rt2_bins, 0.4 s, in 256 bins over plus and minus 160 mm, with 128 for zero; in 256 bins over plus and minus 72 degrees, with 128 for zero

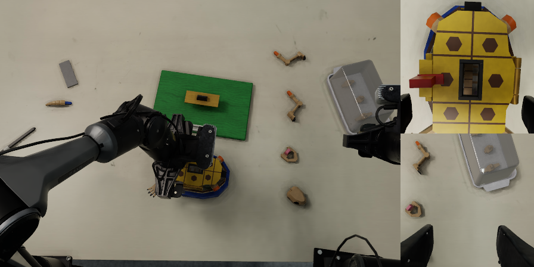R 228 -311 197, 40 -2 -92, -6 -100 -1, 59. L 213 39 68, -5 -25 -97, -99 14 2, 98. Camera 7 -7 865, 33 1 -94, 0 -100 -1

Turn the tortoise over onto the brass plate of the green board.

0 128 128 128 128 128 128 102 127 125 116 127 128 129 6
